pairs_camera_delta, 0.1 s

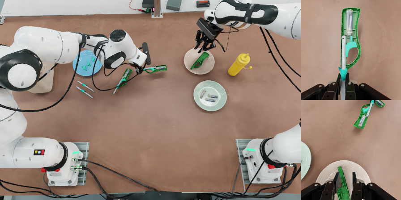R 277 -293 1041, -38 53 76, -53 -80 29, 29. L -57 -187 1092, 24 25 94, 20 93 -30, 12. Camera 1050, -2 -32 -95

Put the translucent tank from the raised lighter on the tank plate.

R: position x=-28 y=+23 z=-11 rotation rx=+0.7 ry=+4.1 rz=+6.5 grip=+1 | L: position x=+16 y=-12 z=-3 rotation rx=-1.6 ry=+3.2 rz=+5.9 grip=-12
